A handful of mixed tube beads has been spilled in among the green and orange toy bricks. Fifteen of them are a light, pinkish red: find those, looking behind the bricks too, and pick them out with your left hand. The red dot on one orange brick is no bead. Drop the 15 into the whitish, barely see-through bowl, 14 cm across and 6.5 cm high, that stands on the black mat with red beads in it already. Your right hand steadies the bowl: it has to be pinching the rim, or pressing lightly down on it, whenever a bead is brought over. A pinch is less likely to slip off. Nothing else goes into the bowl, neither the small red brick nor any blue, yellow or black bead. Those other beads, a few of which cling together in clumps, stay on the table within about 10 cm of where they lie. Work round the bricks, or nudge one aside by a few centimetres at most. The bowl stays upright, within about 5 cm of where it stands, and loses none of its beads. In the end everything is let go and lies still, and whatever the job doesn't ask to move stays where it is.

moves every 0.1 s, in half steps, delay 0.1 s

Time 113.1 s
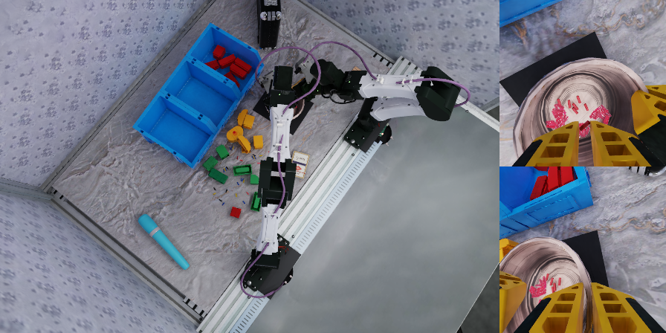C579 R540806383435571526562531572006 L528804369508593537584474548014

L491476475
L478470431497484503505
L465458394494470508505
L447442366505438515500
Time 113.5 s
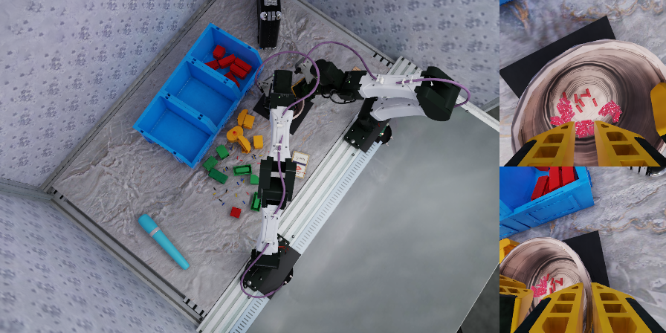C579 R540806382434571524561531573006 L529807364508594534583474549019

R503500509502506499500 L425460336500410525500
R503500509502506499500 L416492334506396530500
R503500509502506499500 L417516343514394533500
R501498508 L426516375517416530500
